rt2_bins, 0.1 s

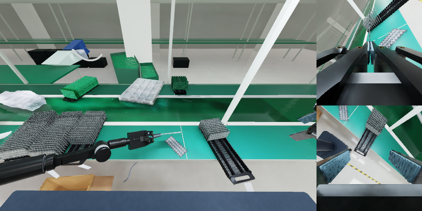R 353 -494 438, 30 0 -95, 62 -76 20, 84. L 542 3 134, 46 -81 -37, -75 -13 -65, 2. Base. Camera 107 1 750, 77 0 -63, 0 -100 0

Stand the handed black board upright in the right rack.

0 128 128 128 128 128 128 0 128 126 133 134 138 126 255 128 128 128
